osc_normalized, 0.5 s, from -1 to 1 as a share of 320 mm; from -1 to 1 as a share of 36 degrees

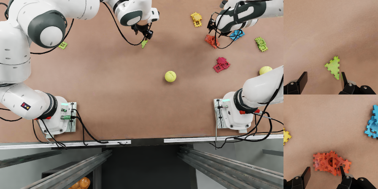R 435 -450 66, 0 0 -100, -48 -88 0, 61. L 432 8 62, 2 1 -100, -57 -82 -2, 69. Camera -168 23 1052, 22 -1 -97, -3 -100 0

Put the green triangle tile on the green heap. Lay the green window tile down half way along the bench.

[-0.009, 0.376, 0.007, -0.006, -0.003, -0.033, -0.39, 0.000, 0.436, 0.004, 0.006, -0.006, 0.028, -0.56]
